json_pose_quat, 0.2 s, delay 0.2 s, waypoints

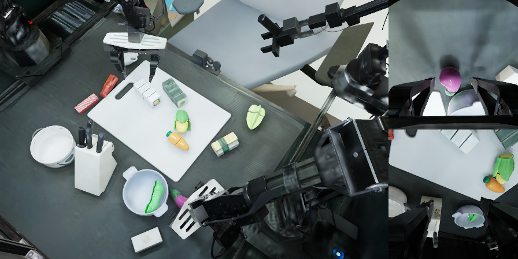R -63 -31 172, 26 11 -96, -48 88 -3, 61. L 114 252 29, -2 -35 -94, 99 -10 2, 61. Camera 258 376 846, -37 -26 -89, -57 82 0
{"right": {"position": [-0.063, -0.031, 0.172], "rotation": [0.140, -0.249, 0.958, 0.020], "gripper": 0.061}, "left": {"position": [0.114, 0.252, 0.029], "rotation": [0.124, 0.731, 0.659, -0.125], "gripper": 0.061}}

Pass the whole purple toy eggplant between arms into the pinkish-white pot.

{"right": {"position": [-0.064, -0.030, 0.182], "rotation": [0.138, -0.247, 0.959, 0.029]}, "left": {"position": [0.111, 0.249, 0.019], "rotation": [0.115, 0.732, 0.659, -0.128], "gripper": 0.021}}
